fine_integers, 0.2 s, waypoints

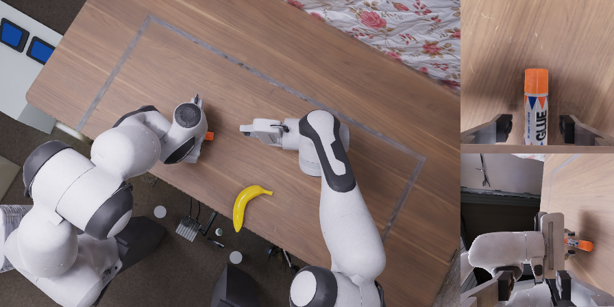R 539 14 188, -38 90 -22, 8 -20 -98, 44. L 481 161 29, 0 1 -100, -93 -38 0, 51. Camera 328 -49 1390, 11 6 -99, 48 -88 0
53931,1413,18778,-17638,-3460,2877,4446,48073,16069,2946,-26027,17493,90,5106

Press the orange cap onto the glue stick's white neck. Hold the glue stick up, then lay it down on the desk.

54057,1446,18795,-17606,-3478,2806,4606,47741,16091,5433,-26041,17533,-29,5006
